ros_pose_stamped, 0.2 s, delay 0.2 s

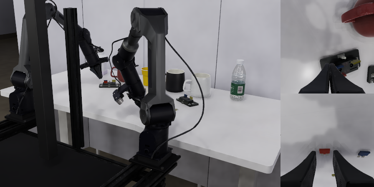R 205 -130 20, 28 -27 -92, 70 71 0, 27. L 407 263 48, 32 -20 -93, 38 -87 32, 0. Camera -826 -796 500, 79 53 -32, 56 -83 0
right_pose: {position: {x: 0.2048, y: -0.1297, z: 0.0199}, orientation: {x: 0.373, y: 0.906, z: -0.074, w: 0.183}}
right_gripper: {position: 0.0271}
left_pose: {position: {x: 0.4068, y: 0.2633, z: 0.0483}, orientation: {x: 0.957, y: 0.217, z: 0.135, w: 0.135}}
left_gripper: {position: 0.0000}

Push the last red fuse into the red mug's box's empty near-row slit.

right_pose: {position: {x: 0.2044, y: -0.1305, z: 0.0170}, orientation: {x: 0.375, y: 0.906, z: -0.075, w: 0.181}}
right_gripper: {position: 0.0197}
left_pose: {position: {x: 0.4087, y: 0.2635, z: 0.0423}, orientation: {x: 0.957, y: 0.219, z: 0.135, w: 0.134}}
